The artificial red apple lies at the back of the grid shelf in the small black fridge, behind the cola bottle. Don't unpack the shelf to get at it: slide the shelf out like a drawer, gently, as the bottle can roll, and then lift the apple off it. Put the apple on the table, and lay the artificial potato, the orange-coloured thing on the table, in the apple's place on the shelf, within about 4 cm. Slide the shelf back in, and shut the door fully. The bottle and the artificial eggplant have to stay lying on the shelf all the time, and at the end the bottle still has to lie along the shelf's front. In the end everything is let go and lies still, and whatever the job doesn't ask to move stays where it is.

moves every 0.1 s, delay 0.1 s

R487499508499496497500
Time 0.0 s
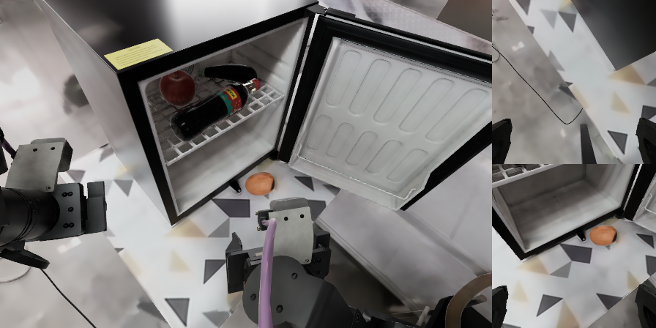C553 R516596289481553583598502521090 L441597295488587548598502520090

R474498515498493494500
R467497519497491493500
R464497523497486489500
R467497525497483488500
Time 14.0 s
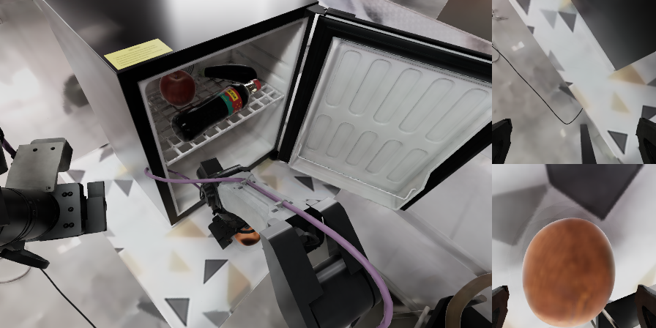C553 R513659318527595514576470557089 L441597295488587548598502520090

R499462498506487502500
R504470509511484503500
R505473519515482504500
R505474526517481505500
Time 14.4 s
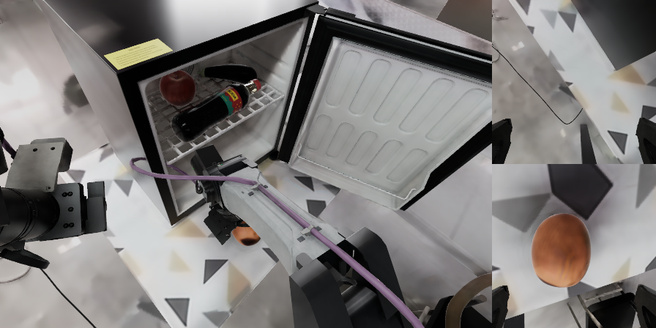C553 R512647319522594524571467562089 L441597295488587548598502520090

R505473530519480506500
R504472531520479505500
R501471531521477505500
R500471532521477504500
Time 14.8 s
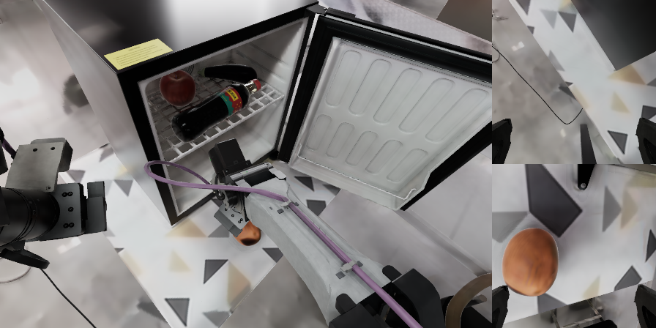C553 R515640325513590542562459567089 L441597295488587548598502520090

R501470533522477504500
R501470533523477503495
R501469532524476502495
R499467532525476501492
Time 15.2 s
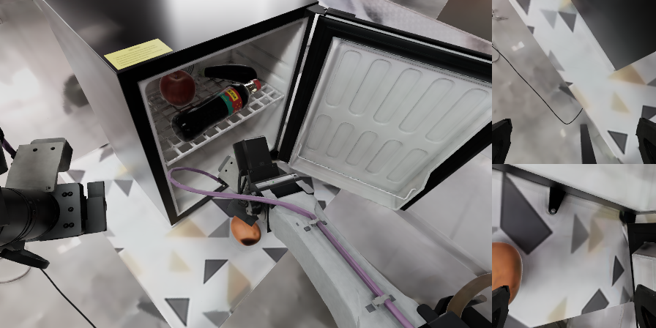C553 R519634332503581559551448569086 L441597295488587548598502520090

R498465532526476500492
R498464531527476499492
R498463530528477499492
R498463529528477498492
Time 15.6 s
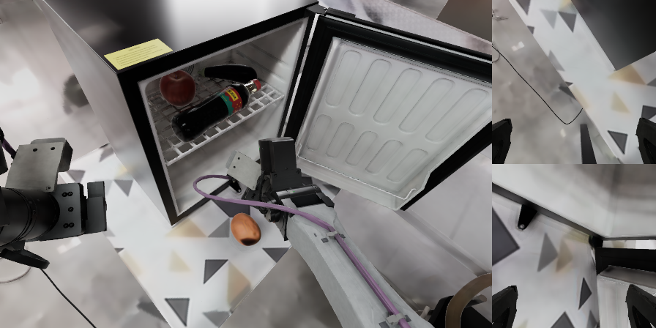C553 R522629340492569572539436566075 L441597295488587548598502520090

R497463529529477498492
R496466528529476497492
R496469527528476497492
R495469525528476496492
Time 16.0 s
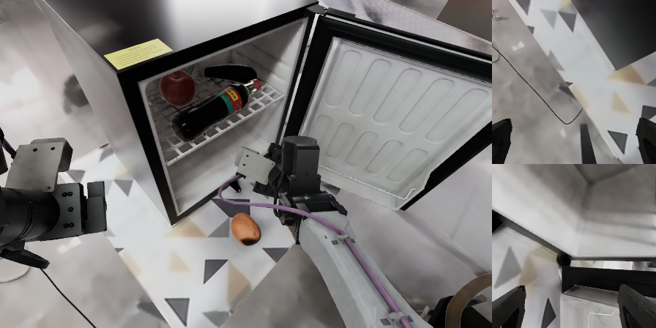C553 R525623347480553582527422557063 L441597295488587548598502520090

R495469523528477496492
R495467519529477496492
R496465517530477496492
R496461516531478495492
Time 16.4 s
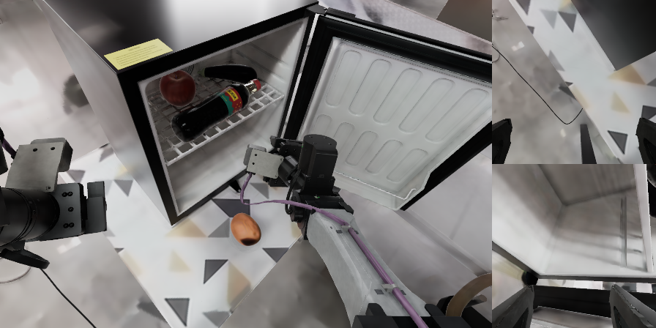C553 R526619354467537587515411544052 L441597295488587548598502520090

R496457516531479494492
R496456514531479493493
R497455513532479493495
R497456514532480493500
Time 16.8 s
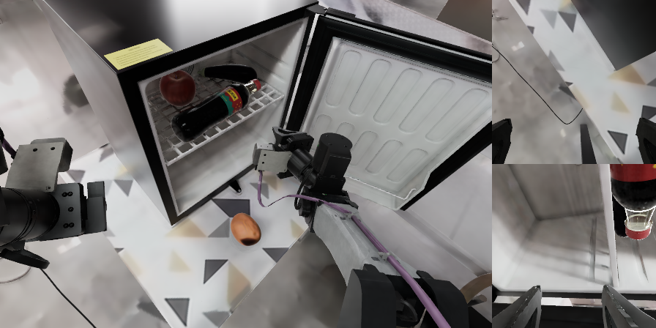C553 R528613359454520587507404526041 L441597295488587548598502520090

R496460513531480493500
R493468516526483493500
R491473518522486494500
R487484522513494496500
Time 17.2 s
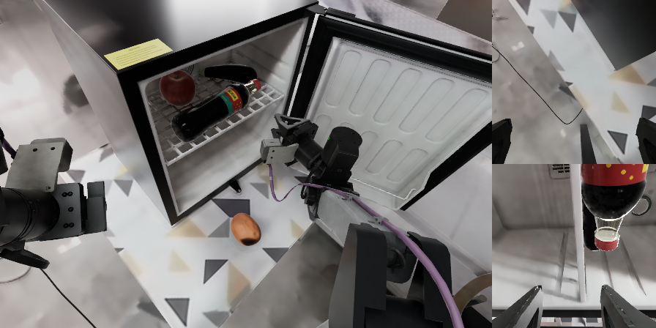C553 R528608365442505582501400507040 L441597295488587548598502520090

R486492523506499497500
R487497520502502498500
R487497518
R490498517
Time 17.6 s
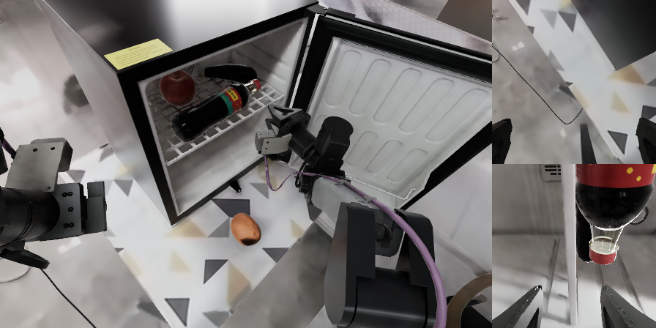C553 R524607371440502580500400503040 L441597295488587548598502520090

R490498516
R491496513
R491494509503499499500
R492492507504498499500
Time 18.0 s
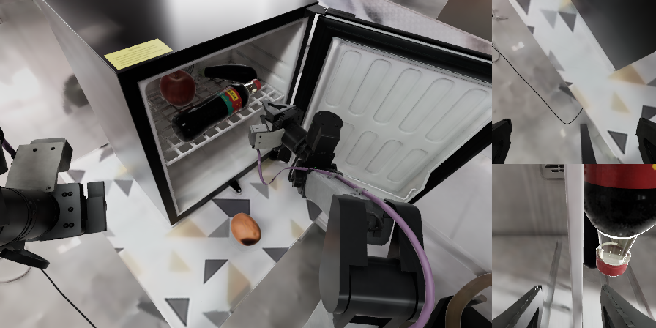C553 R521608375442503581500400504040 L441597295488587548598502520090

R491491506504497499500
R493495503503497500500
R494499500502498500500
R496501498502498501500
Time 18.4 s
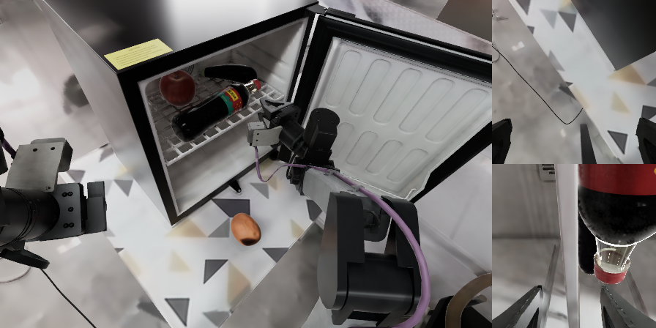C553 R520607377441503581499400503040 L441597295488587548598502520090

R496501498502498501495
R496501498502498501495
R496501499502498501492
R496501499502498501492
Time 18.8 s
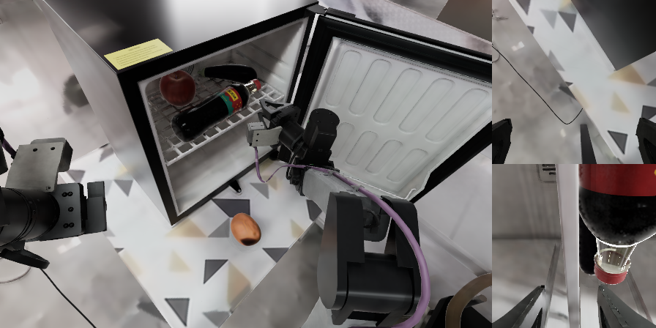C553 R520607377441503581500400503035 L441597295488587548598502520090

R497501499502498500492
R498500499501499500492
R499498499501499500492
R499498499501499500492
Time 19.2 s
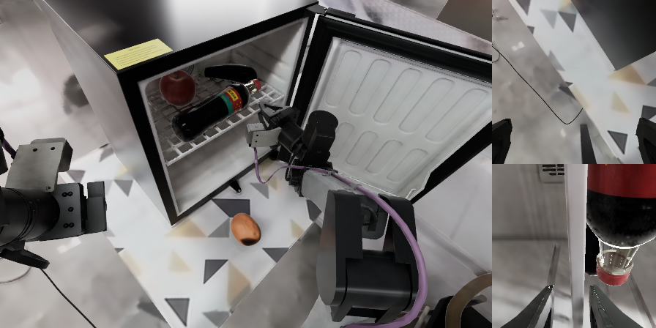C553 R519608377441501581500400502023 L441597295488587548598502520090

R499499499500499500492
R499500499500500500492
R500501500500500500493
R500500500500500500495
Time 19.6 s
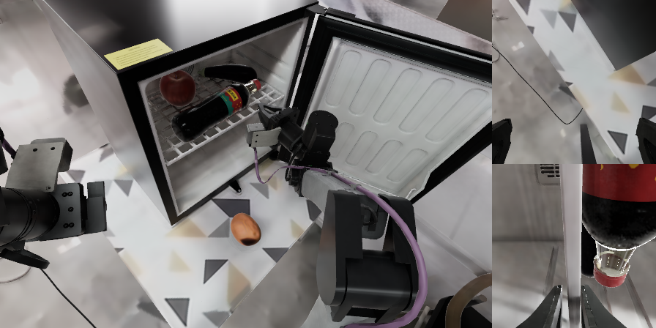C553 R519607376440501580500400501011 L441597295488587548598502520090

R500500500499500500495
R500502500499500500495
R500502500499500500495
R500502500499500500495
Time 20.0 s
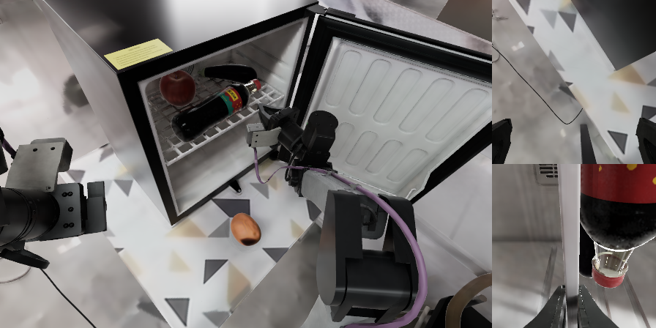C553 R519607376440500580500400500007 L441597295488587548598502520090

R500501500499500500506
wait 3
R503497493500499500500
R507492487502498500500
R510492482502498500500
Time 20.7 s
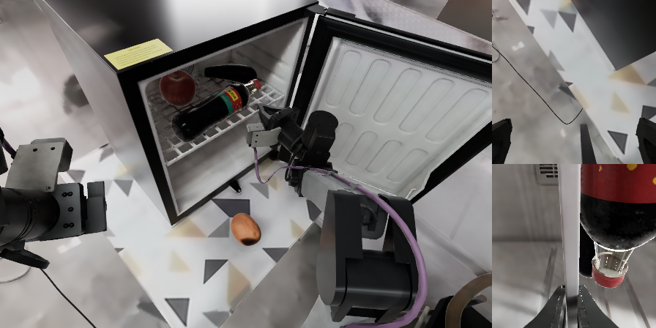C553 R519607376440500580500400500007 L441597295488587548598502520090

R510492478502497500500
R511492476502496500500
R512492475502496500500
R514492471502495500500
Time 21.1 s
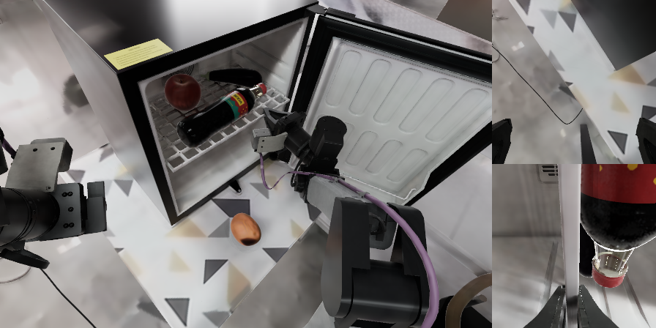C553 R523607372440500580500400500007 L441597295488587548598502520090

R516492467502495500500
R517493464502495500500
R518493463502494499500
R517493463502494499500
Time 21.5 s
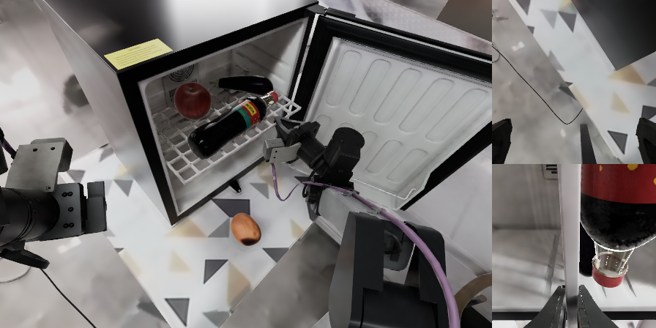C553 R530607364441500580500400500007 L441597295488587548598502520090

R515494466502494500500
R509494472502494500500
R506495476502495500500
R505496479501495500500
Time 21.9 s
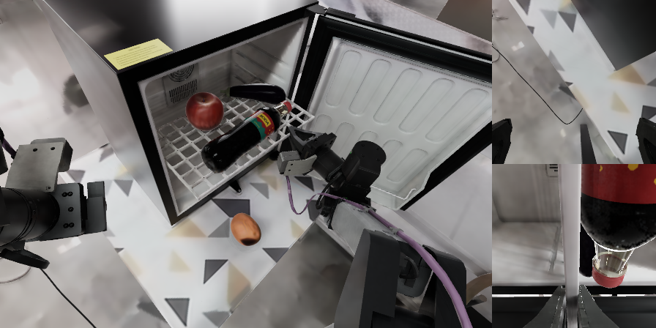C553 R537607357441500581500400500007 L441597295488587548598502520090

R505496480501496500500
R503497482501495500500
R503498485500496500500
R503498487500497501500
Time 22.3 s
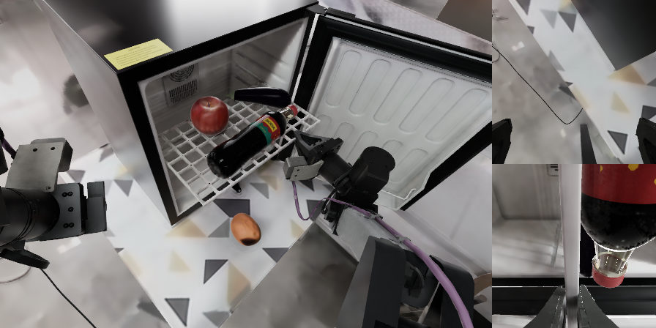C553 R539607354441500581500400500007 L441597295488587548598502520090

R504499488
R506500489499498501500
R506500490
R505500491
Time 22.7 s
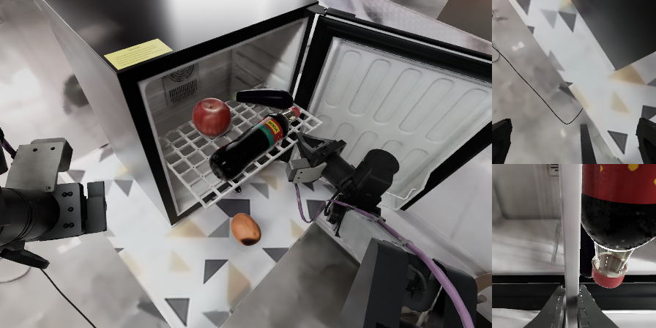C553 R541607353440500580500400500007 L441597295488587548598502520090

R505500492
R504500493
R503500493
R503500493
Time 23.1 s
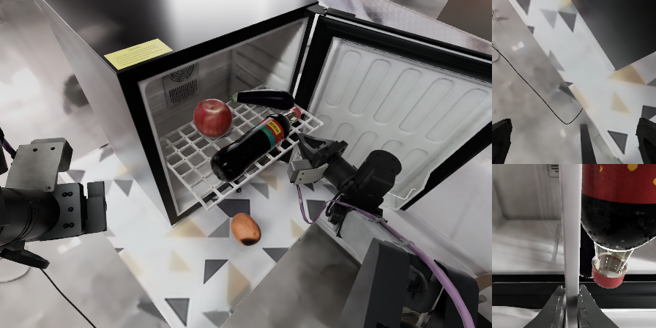C553 R541607352440500580500400500007 L441597295488587548598502520090

R503500493
R502500494
R500500497
hold
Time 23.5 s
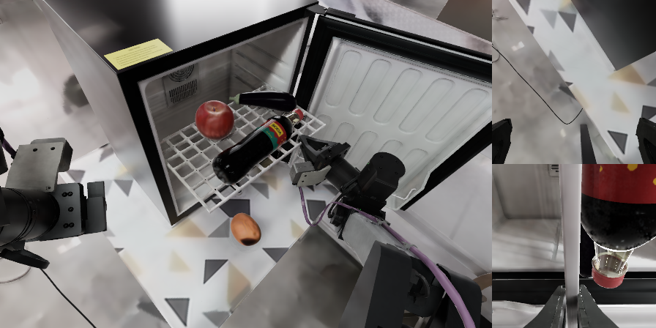C553 R542607351440500580500400500007 L441597295488587548598502520090

R498500499
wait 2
R498500499499500501533
R498500499499500501533
R501498501501501499520
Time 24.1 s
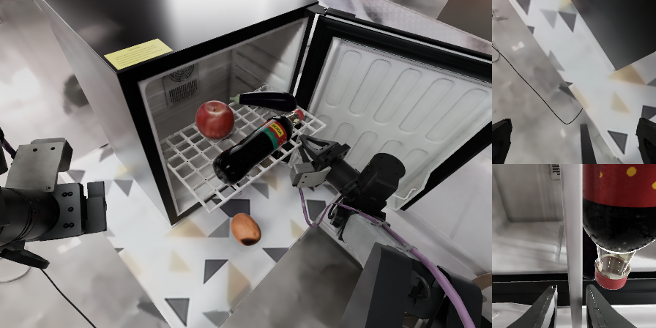C553 R542608350439501579503400504029 L441597295488587548598502520090

R503493504504502497500
R504493504505503496500
R503493504505503496500
R510493492505500497500
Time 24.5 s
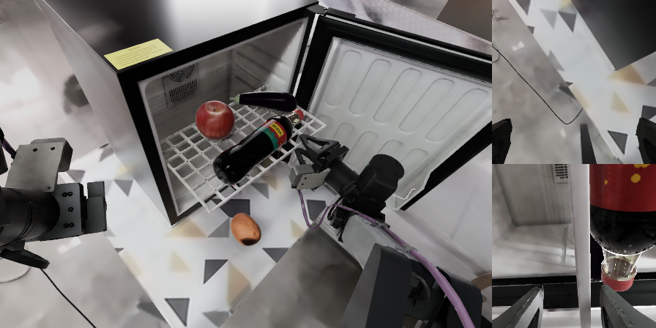C553 R541609350438502579504400506039 L441597295488587548598502520090

R516493479504497498500
R521497473496499503500
R519504471488501509500
R513502477482504514500
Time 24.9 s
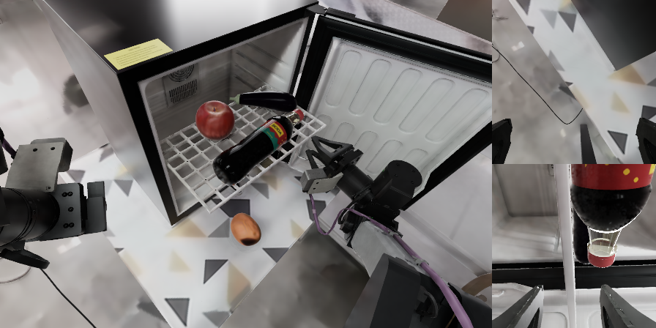C553 R548606345441501580502400503039 L441597295488587548598502520090

R511500483479507518500
R508492489477510520500
R507484493477513521500
R500477494477514521500
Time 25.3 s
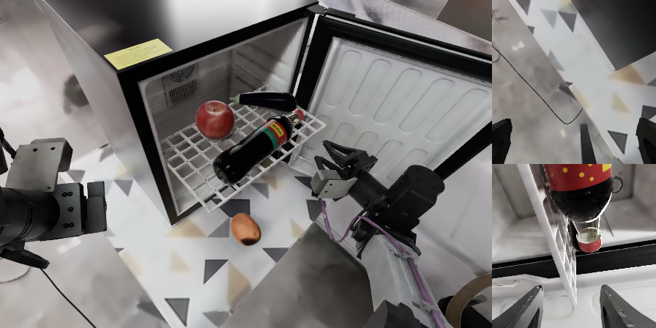C553 R551601339445505584516403517039 L441597295488587548598502520090

R494476494476514522500
R489481493474514523507
R485485494473513524507
R484488494472514524509
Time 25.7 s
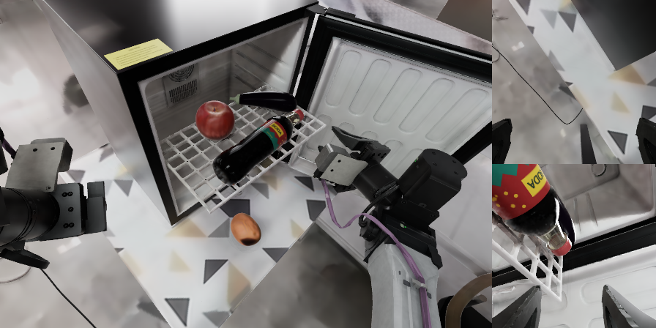C553 R549589336455511589534410528044 L441597295488587548598502520090

R483489494472514523506
R481491495472514522510
R481493495472514521507
R479500498471514520511
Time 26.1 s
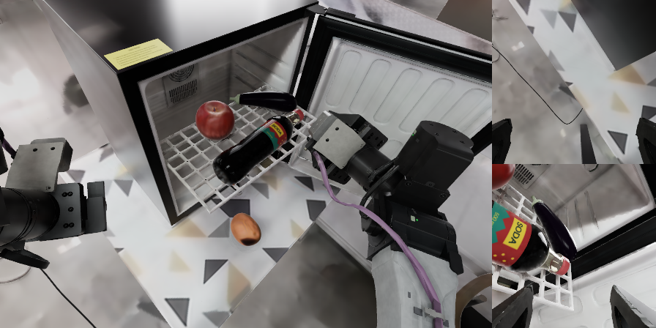C553 R541580335461522589553425541055 L441597295488587548598502520090

R479505500470514518507
R477508501470514517511
R476509501470514516507
R473509499470514515511
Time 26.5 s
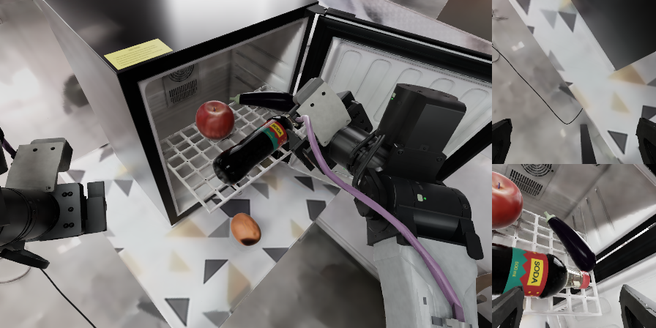C553 R531575334464536586567445551069 L441597295488587548598502520090

R472508499472514514507
R470512499472515513509
R469517499472515511506
R466521500473513510508
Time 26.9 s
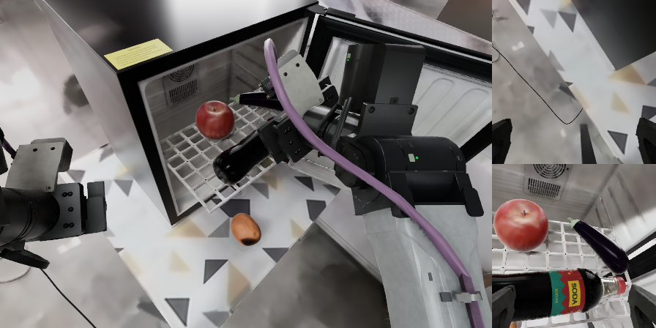C553 R519573333465551579577467555081 L441597295488587548598502520090

R466523502475512510505
R476521502481510507500
R480523504484507504500
R483522505488504502500
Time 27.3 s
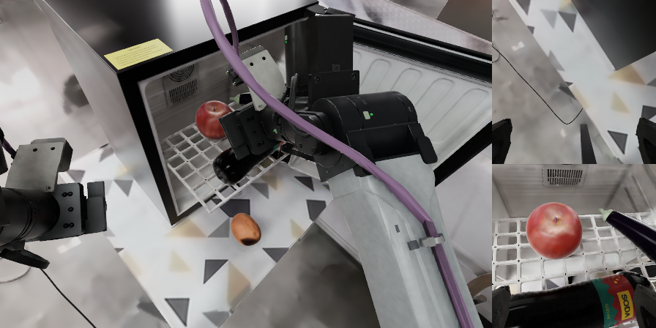C553 R508578333466564569583486554086 L441597295488587548598502520090

R482520507490501501500
R483519507492500501500
R488513506495500501500
R491510508
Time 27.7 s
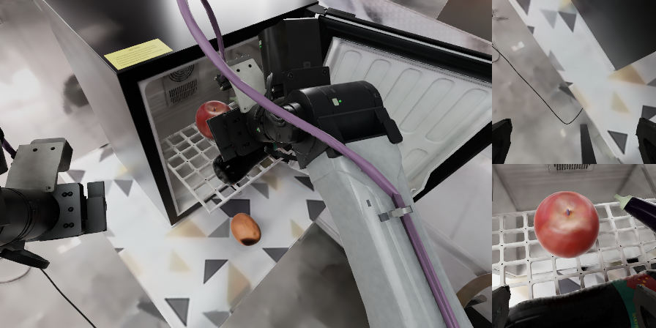C553 R504583334466570563584492554086 L441597295488587548598502520090

R492510509
R492512511
R491514513
R491515514
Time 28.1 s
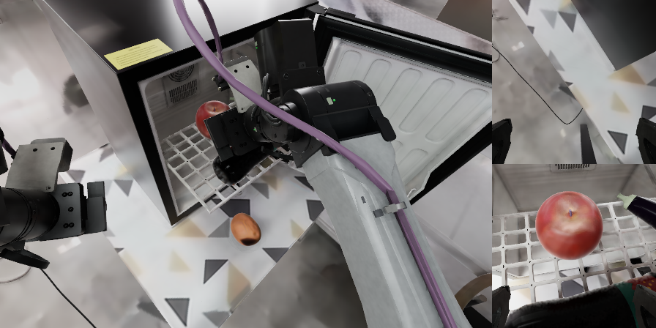C553 R503584335466570563584492554086 L441597295488587548598502520090

R491515514
R492513512
R493511510
R493510509499499499500
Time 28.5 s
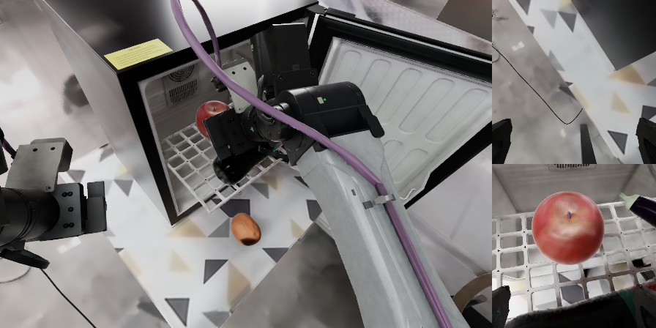C553 R503586337466570562584493554086 L441597295488587548598502520090

R494509509
R494509508
R494507507
R494506507
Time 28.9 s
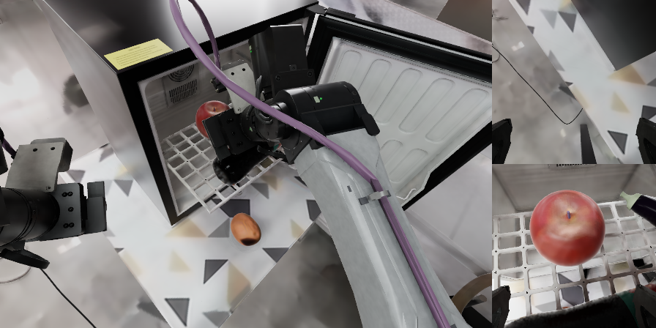C553 R502587337466571562584493554086 L441597295488587548598502520090

R495505506
R497502505
R499500502
hold
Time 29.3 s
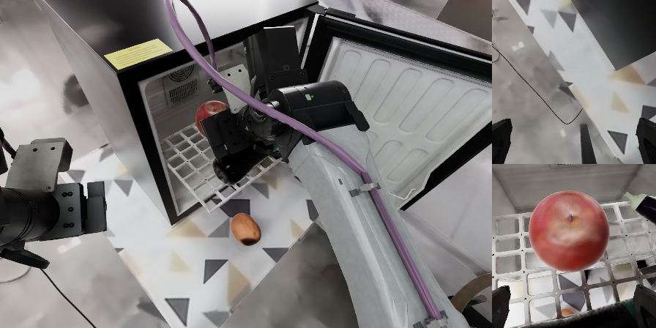C553 R501589339466572561583493555086 L441597295488587548598502520090

hold
hold
hold
R494500510502499500500
R487501521504499500500
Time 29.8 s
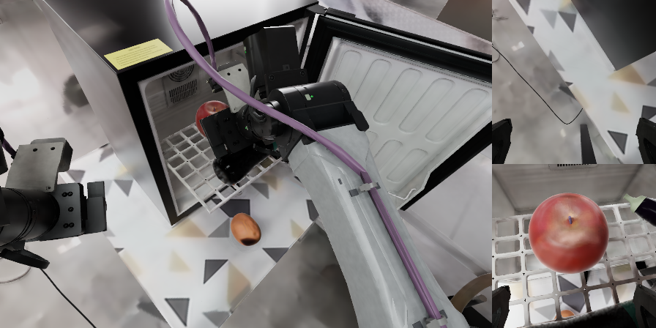C553 R501589339466571561583493555086 L441597295488587548598502520090

R483505526504498499500
R482506527503497499500
R484504525504496499500
R484501524505494499500
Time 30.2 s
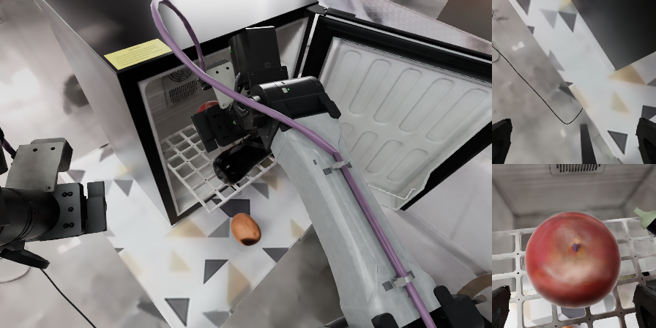C553 R496592346465571561582491557086 L441597295488587548598502520090

R483507521504493499500
R482514518503491499500
R488520511499493499500
R493524505497495499500
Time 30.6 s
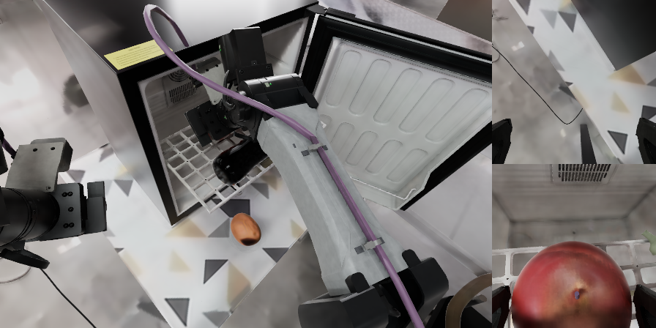C553 R492596352464570561579488560086 L441597295488587548598502520090

R499517501497498499500
R501508501498501500500
R501502502
R501501501
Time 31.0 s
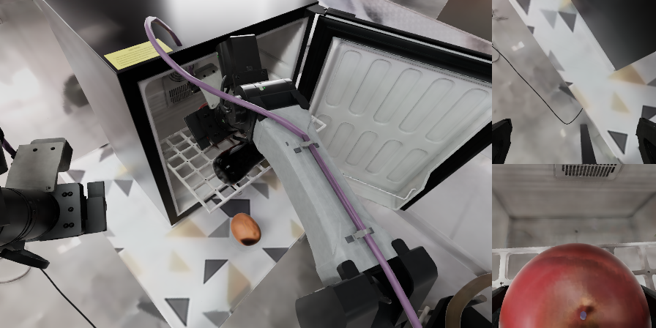C553 R491599353463571560578489562086 L441597295488587548598502520090

R501501501
R501501501
R501502501
R501501501
R501501501499501500495
R501501501499501500495
R501501501499501500492
R501500501499500500492
R501500500500500500492
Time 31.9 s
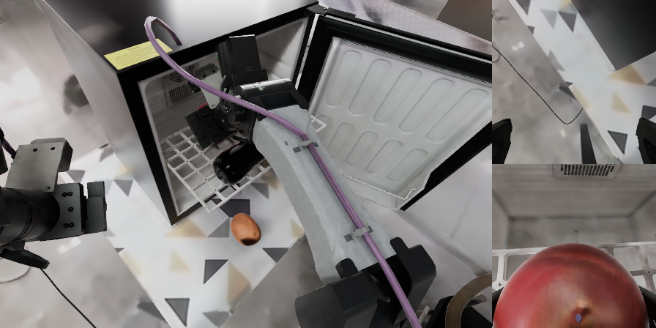C553 R491600353464572559578489561081 L441597295488587548598502520090

R501500500500500500492
R501500499500500500495
R501500499500500500495
R496485496505500505506
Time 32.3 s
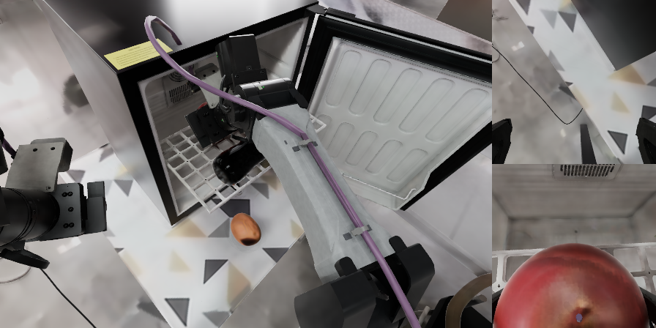C553 R491600354464572559578489561079 L441597295488587548598502520090

R491470492511501510500
R490469489513500511500
R489468487513499510500
R490471491512498508500
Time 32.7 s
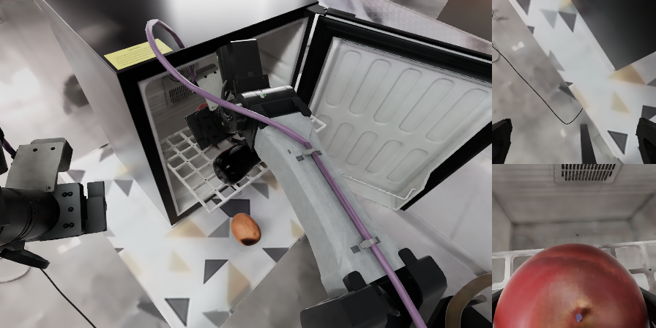C553 R490598351462568563580490560079 L441597295488587548598502520090

R492481495509498506500
R493491496505498504500
R494496495503498503500
R494496495503498502500
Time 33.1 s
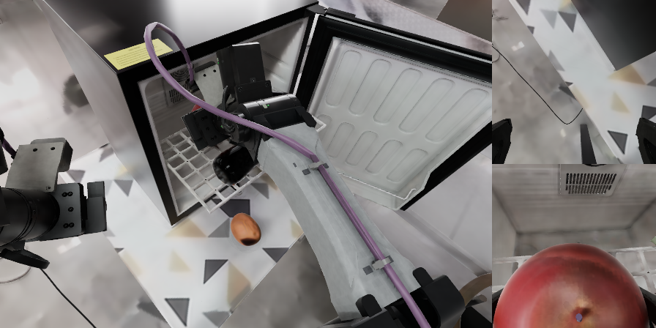C553 R489596350459564566580490559079 L441597295488587548598502520090

R494494495503498502500
R494491495504498503500
R495489496504498503500
R495489496504498503500
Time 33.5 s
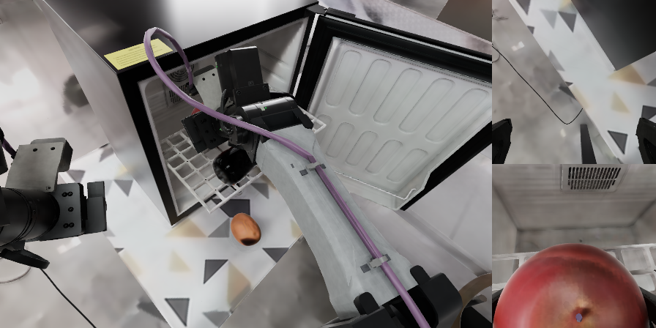C553 R489598350459565565580491560079 L441597295488587548598502520090

R495487496505498503500
R496487496505498503500
R496488497504498502500
R497490498503499502500
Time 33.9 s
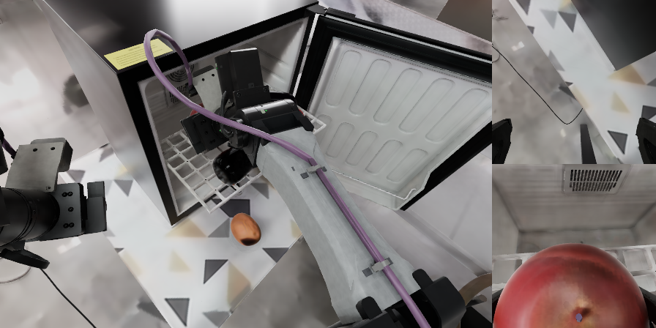C553 R488596349458563565579490560079 L441597295488587548598502520090

R498495500
R499498501
hold
hold
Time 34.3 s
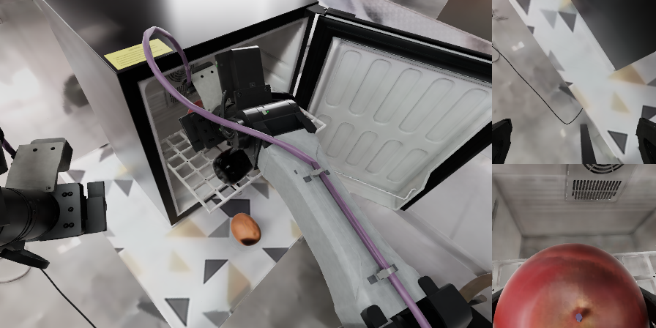C553 R488594349457561566579490561079 L441597295488587548598502520090

hold
R499492496504500503500
R497483493509500507500
R499480488511499509500
R501477487512499509500
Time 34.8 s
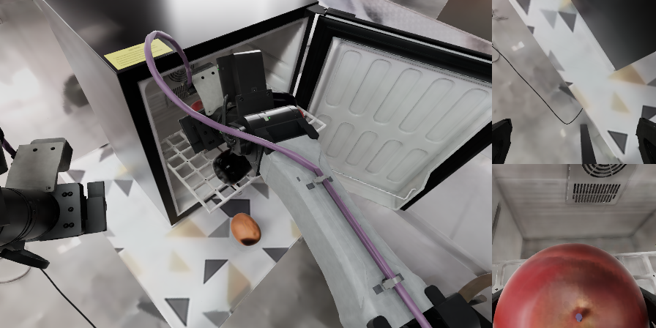C553 R488593347455557568579490560079 L441597295488587548598502520090

R505477490512500509500
R509480493511501508500
R510480495511501509500
R510478496512501509500
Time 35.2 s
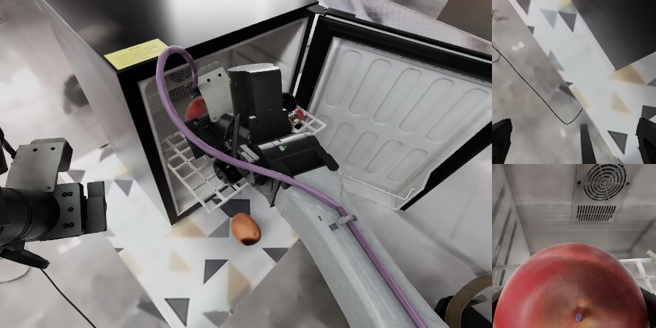C553 R489587342450545574579490560079 L441597295488587548598502520090

R513473495514501510500
R514468494516501511500
R509470486513501508500
R502473480509502505500
